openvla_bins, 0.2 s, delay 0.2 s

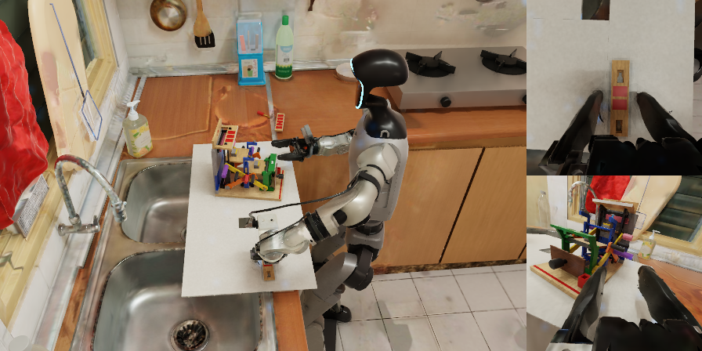R 48 -77 1431, -95 11 -29, -28 -75 60, 44. L 9 207 1146, -5 35 94, 99 -7 8, 48. Camera 919, 0 -77 -64

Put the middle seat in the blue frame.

128 128 128 128 128 128 154 128 129 128 128 128 128 167
